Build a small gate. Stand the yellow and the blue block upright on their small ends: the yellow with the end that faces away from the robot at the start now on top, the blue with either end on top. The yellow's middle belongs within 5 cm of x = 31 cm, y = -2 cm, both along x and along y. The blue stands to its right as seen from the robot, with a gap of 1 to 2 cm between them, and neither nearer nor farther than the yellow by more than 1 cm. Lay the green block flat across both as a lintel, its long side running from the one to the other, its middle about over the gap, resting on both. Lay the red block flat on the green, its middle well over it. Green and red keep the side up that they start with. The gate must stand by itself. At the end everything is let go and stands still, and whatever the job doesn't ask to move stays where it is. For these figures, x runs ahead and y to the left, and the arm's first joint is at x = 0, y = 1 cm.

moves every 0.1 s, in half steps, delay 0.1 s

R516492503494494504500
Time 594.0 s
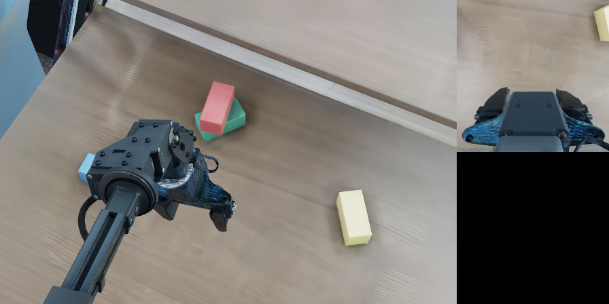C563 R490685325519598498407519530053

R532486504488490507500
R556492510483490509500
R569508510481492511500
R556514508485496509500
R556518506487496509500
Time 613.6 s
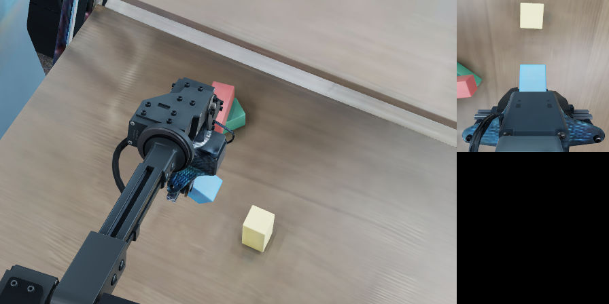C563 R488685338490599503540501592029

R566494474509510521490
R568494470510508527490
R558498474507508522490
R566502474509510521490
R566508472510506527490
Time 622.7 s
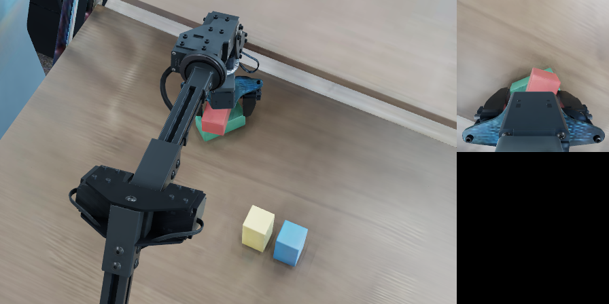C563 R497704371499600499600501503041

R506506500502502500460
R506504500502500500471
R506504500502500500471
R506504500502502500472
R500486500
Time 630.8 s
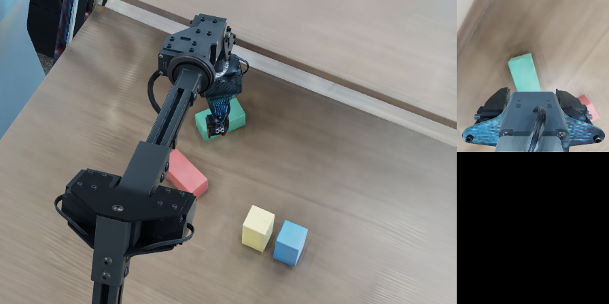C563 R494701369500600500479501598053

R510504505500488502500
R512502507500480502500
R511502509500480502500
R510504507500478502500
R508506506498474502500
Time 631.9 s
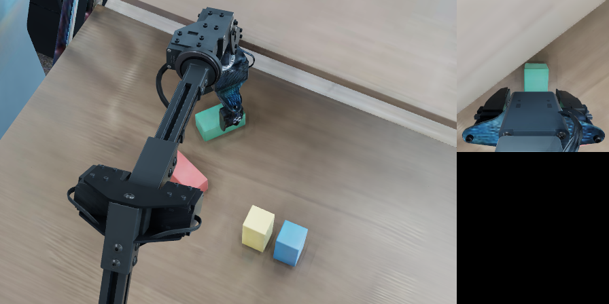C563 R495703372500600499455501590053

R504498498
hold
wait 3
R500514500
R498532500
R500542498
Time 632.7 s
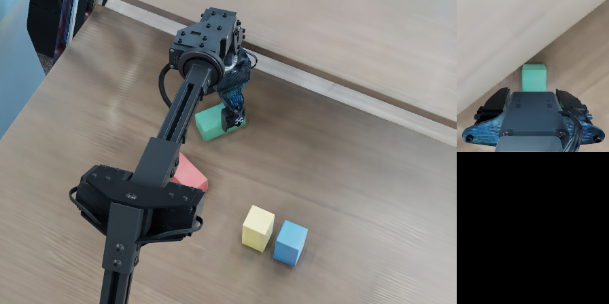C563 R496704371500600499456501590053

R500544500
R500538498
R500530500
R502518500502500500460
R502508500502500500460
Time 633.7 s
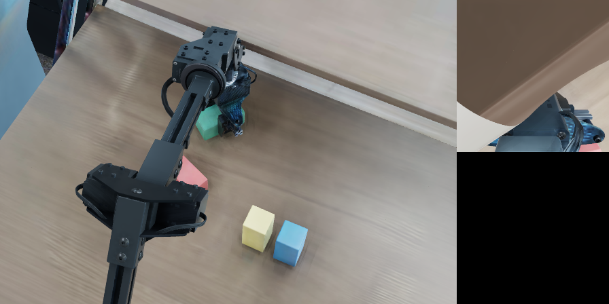C563 R496712372499600499456500590030

R500466502
R500440502
R500420500
R500434506
R502464506506500496490
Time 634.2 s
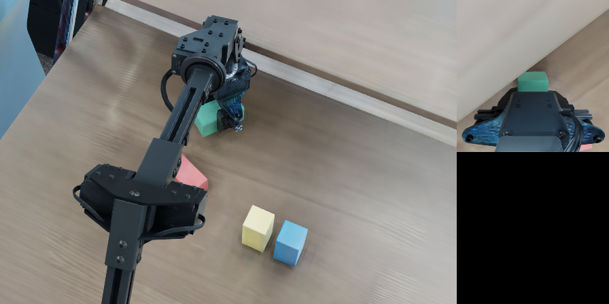C563 R496705371499600497456502590030

R500488502
R500490502
R500488502
R498490502
R498492500
R500494500
R500496500
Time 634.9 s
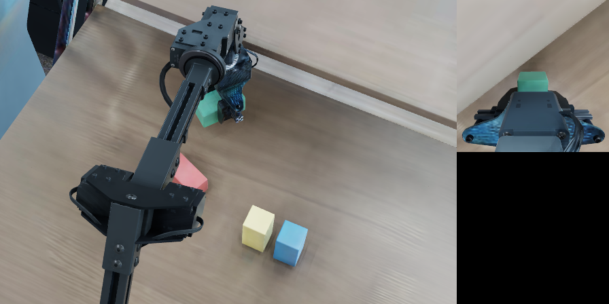C563 R496702371499600499456500590030

R500498500
hold
R499494482500514500490
R500486466500528500490
R507478448500534500490
R518476439502536500490
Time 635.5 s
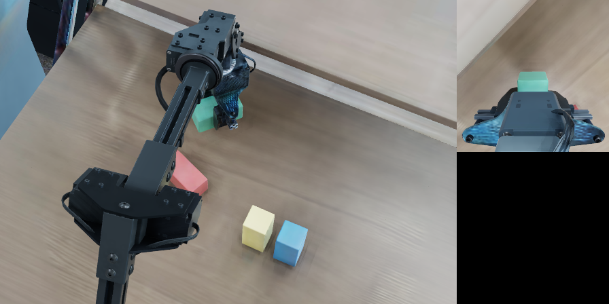C563 R495700366499600498468502595030

R519482455502526500490
R525482455502524498490
R528484444502530498490
R523486447502528500490
R530482446504528498490
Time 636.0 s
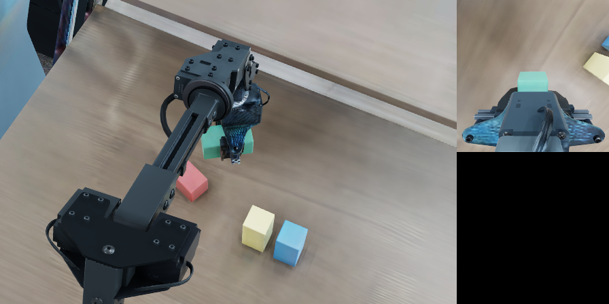C563 R500695352498600497491503600030

R534484440502530498490
R530488446500528500490
R531490446502530500490
R532492440502532498490
R529494448502528498490
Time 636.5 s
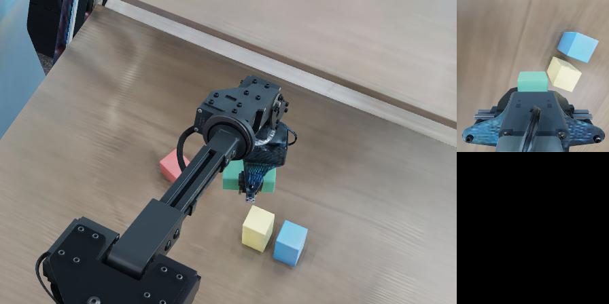C563 R506693338498600497514503599030

R527498456502528498490
R522502461502528498490
R520502465502526498490
R515502479502518500490
R513508485500518500490
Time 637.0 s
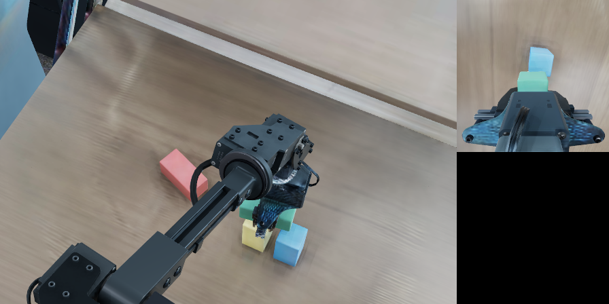C563 R511692329498600498533503594030

R509514489500520500490
R507514488500520500490
R506510492502514498490
R506512496502506498490
R504516498
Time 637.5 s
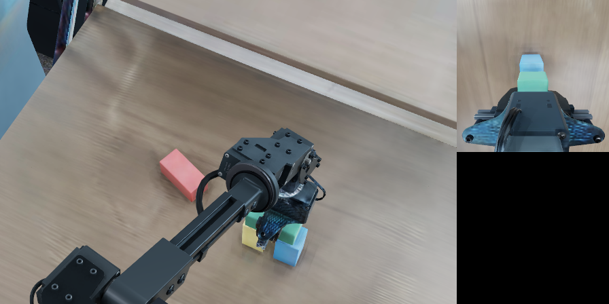C563 R512695327498600498544503590030

R504514500
R504514498
R502516498
R502512500
R502508500
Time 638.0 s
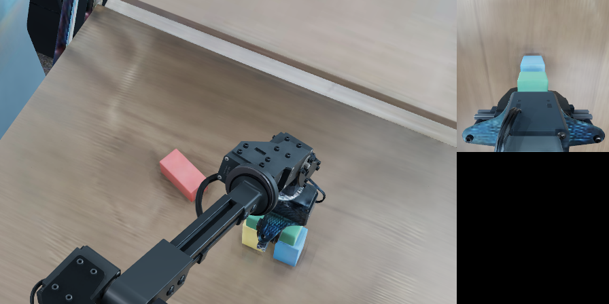C563 R512695327499600500544501590030

R502508498
R502506500
R502506500
R502506498
R502506498
hold
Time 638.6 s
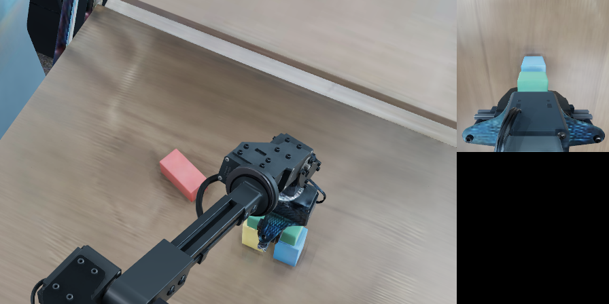C563 R512696327500600500545500589030

hold
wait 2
R500500500500500500516
R500500500500500500516
R500498500500500500515
hold
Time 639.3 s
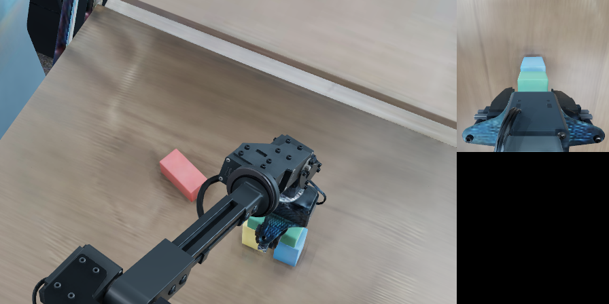C563 R512696327499600500545500589043

hold
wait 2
R500470500500500500508
R500438502500500500508
R477446521500506500505
R457460543504510496500
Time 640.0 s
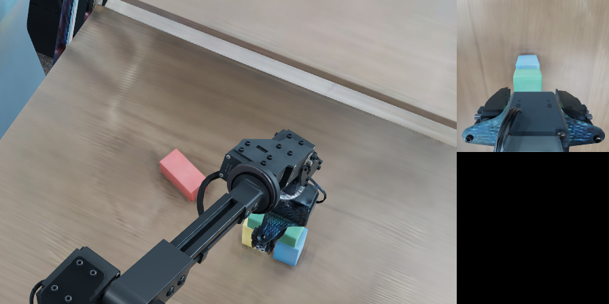C563 R512691327498600498549503587053

R455480539502504498500
R449496543500502498500
R447506547500508498500
R437514552500506498500
R456510535
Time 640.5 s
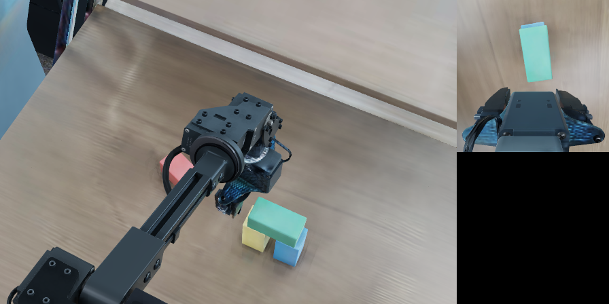C563 R500690337499600499559501581053

R458518533502502500500
R453524541502510500500
R451528543500510500500
R462518532
R470516524502502500500
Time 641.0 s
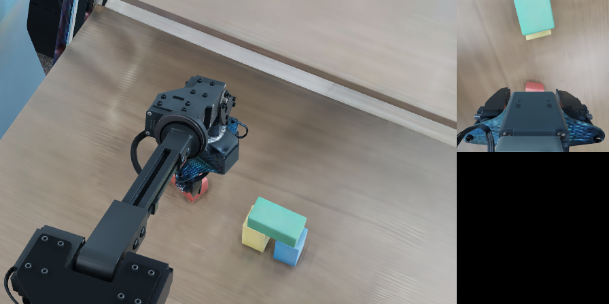C563 R491695344499600499564502577053

R474516524502508498500
R473520522500508498500
R475518520502504500500
R481512517
R487510513502502498500
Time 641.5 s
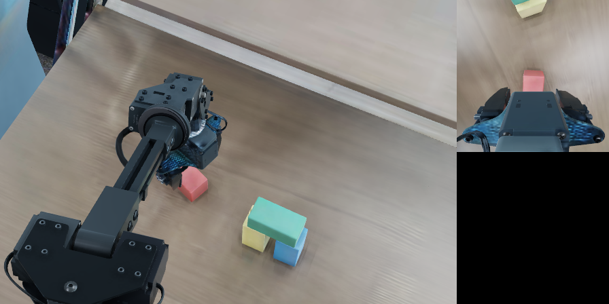C563 R486699348499600499570501572053

R489510509500504500500
R489512509500504500500
R489512509500504498500
R489512511502504498500
R489508509
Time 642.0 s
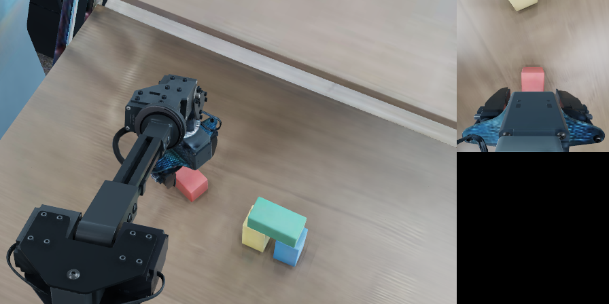C563 R485702349499600499574501567053

R494502506
R496498506
R496498506
R498498506
R498498504
R496498504
hold
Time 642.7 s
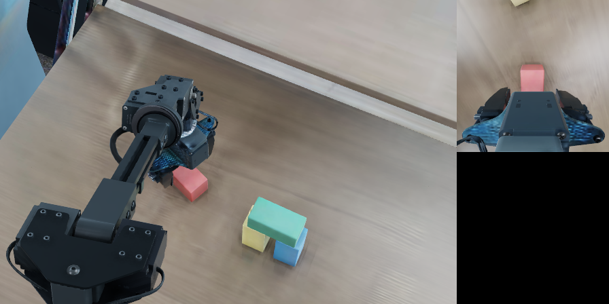C563 R484703350500600499574501567053

hold
hold
hold
R502516498
R506530494500502500500
R505542490
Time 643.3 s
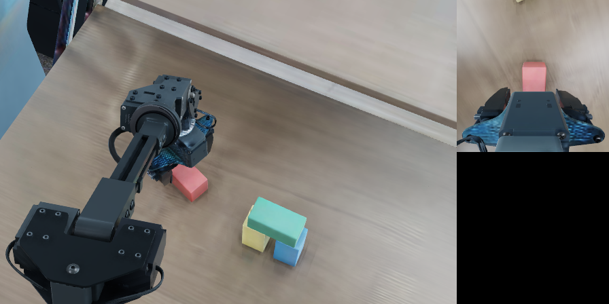C563 R484704352500600502574498568053

R507544488496504502500
R503538488494502502500
R503530490
R503518492496502500460
R503508492498502500460
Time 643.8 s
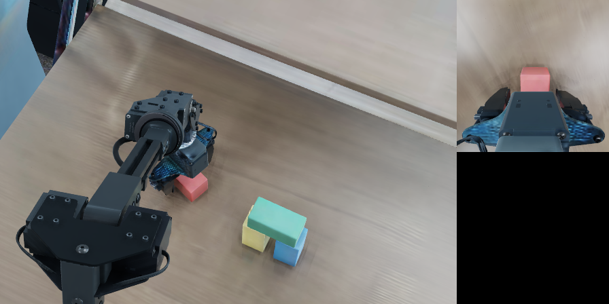C563 R484711351500600501574499568041

R502504494498502500460
R502504494498502500472
R502504494498502502472
R502504494498500502472
R500486496
R498468500500500504490
R498440504
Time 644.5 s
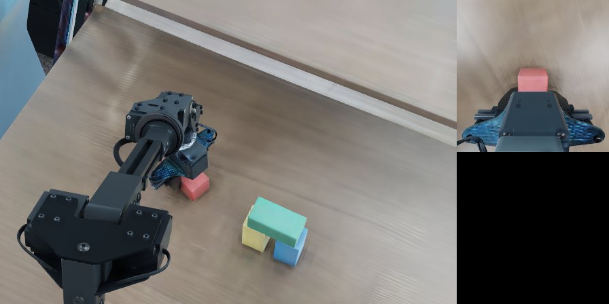C563 R484711350500600499574501567029

R500420502
R502436506506500500490
R501466508508500501490
R502488502
R502490502
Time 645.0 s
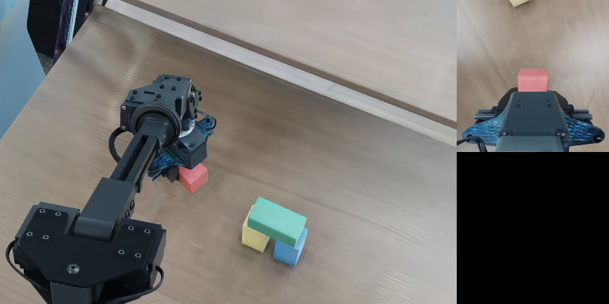C563 R484703350500600498574501567029

R500490502
R500490502
R500492502
R500496502
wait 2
R508482495500494498490
R517468487498488498490
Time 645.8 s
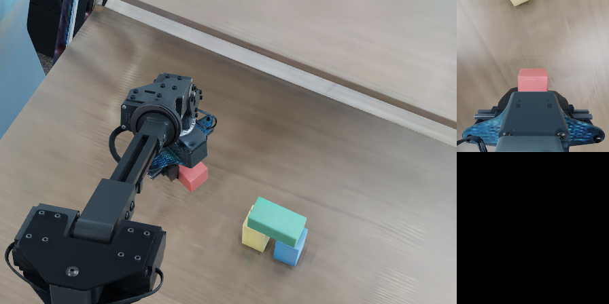C563 R484701349499600498573502569029

R536458472500484498490
R550454463502484498490
R557458456500486498490
R557464452498488500490
R547476457498492500490
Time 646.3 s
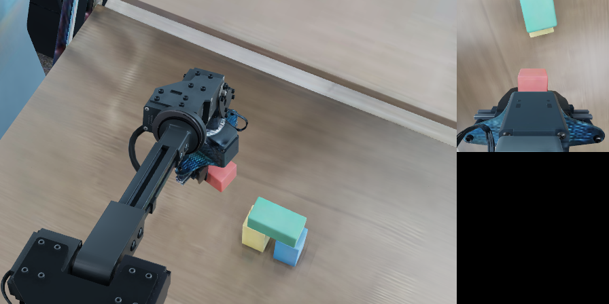C563 R495690342500600500561500579029

R549480457498492500490
R553480455498488498490
R549484459498492498490
R542490463498494500490
R534498466498490500490
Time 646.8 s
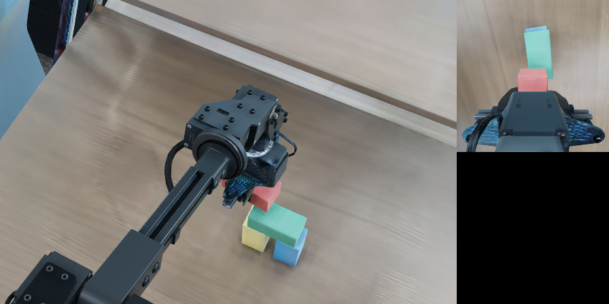C563 R506685334500600500553500585029

R530500470498492500490
R519500479
R515508485498494500490
R513514487498490500490
R511514487498492500490
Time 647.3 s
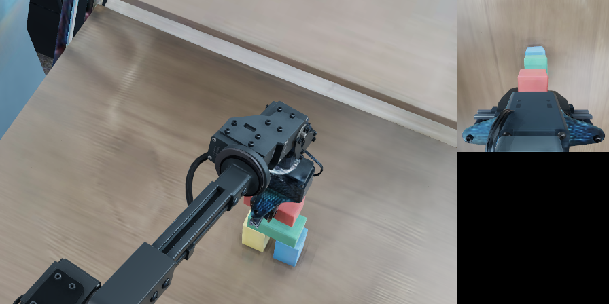C563 R511685329499600499547501588029

R509512491
R506516496
R502520498
R500520498
R500516500
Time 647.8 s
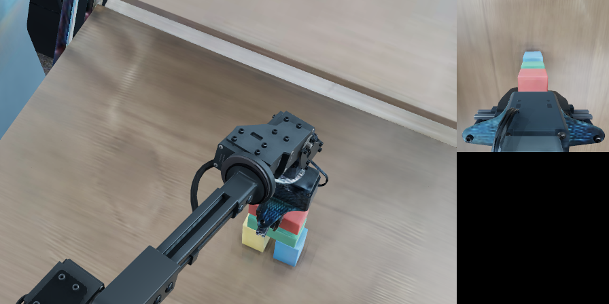C563 R512687328500600499546501589029

R502516500
R502514498
R500512498
R502510500
R502508500
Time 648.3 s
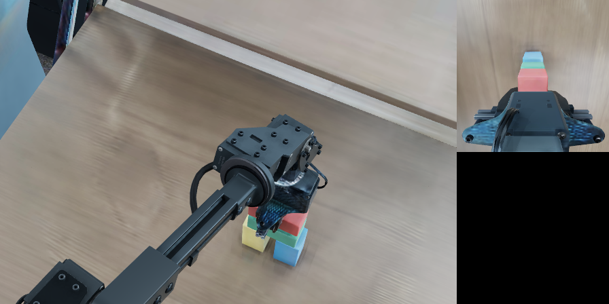C563 R512687328500600500546500589029

R500510498
R500506500
R500506500
hold
hold
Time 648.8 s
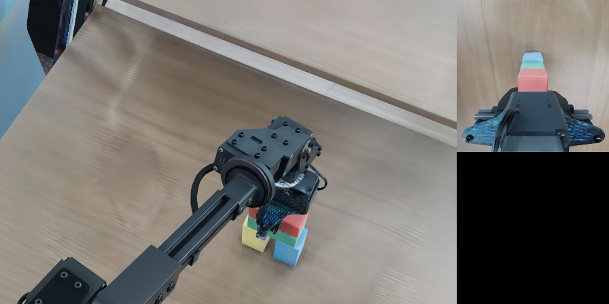C563 R512688328500600499546500589029

hold
hold
R502500500502498498517
R500500500500498500517
R498500500500500500515
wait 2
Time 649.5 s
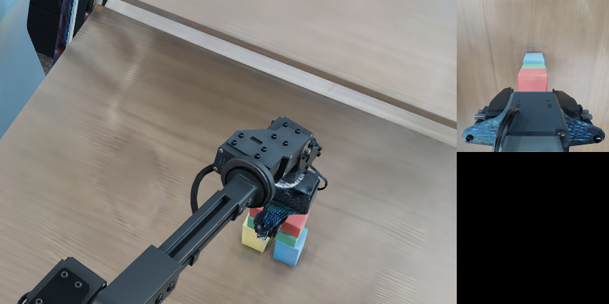C563 R512688328501600500545500589045

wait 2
R498470502500502502509
R496438506502504502509
R498414506504502502506
R500400506
R500434504
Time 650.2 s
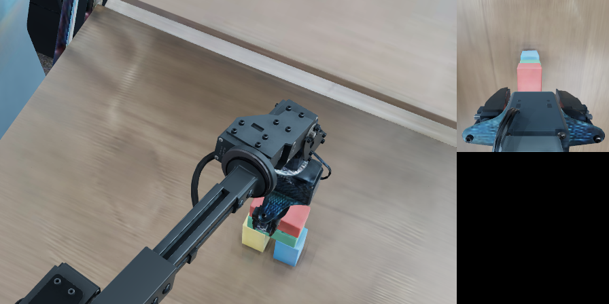C563 R512677327499600497545503589053

R500472504
R498492502
R498494502
R498494502
R500494500
R500494500
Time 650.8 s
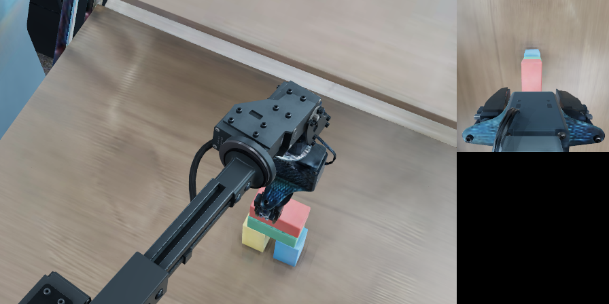C563 R512674328500600499545501589053

hold
hold
hold
hold
hold
